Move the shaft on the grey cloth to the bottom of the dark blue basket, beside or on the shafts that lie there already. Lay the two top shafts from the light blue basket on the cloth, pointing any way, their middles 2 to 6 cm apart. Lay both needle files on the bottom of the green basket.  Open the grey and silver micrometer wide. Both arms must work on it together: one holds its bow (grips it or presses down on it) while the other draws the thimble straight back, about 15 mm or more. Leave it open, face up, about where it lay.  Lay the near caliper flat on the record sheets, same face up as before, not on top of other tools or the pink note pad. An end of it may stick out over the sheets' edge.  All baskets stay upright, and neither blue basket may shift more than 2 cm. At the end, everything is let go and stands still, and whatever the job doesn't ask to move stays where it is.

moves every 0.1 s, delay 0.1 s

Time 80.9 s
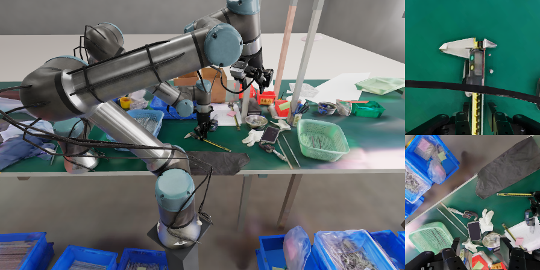C534 R542576433527588540418499558060 L498675501500600500561500579029

L501505499
L501505499
L500505499
L500505499
L500505499
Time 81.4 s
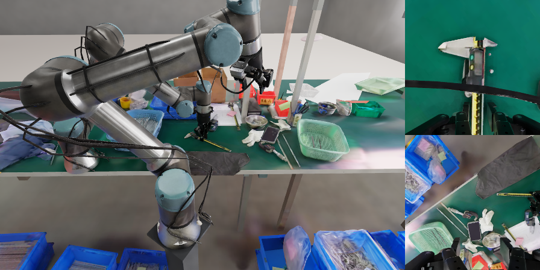C534 R542576433527588540418499558060 L498676501500600500561500579029

L500505499
L500500500
hold
L500499500
hold
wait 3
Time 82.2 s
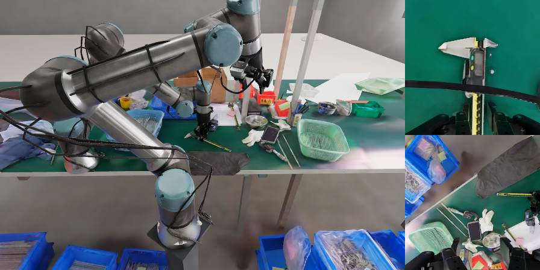C534 R542576433527588540418499558060 L498676501499600500561500579029

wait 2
L500500500500500499471
L500500500500500500471
L500500500500500500471
hold
L499501500500500500482
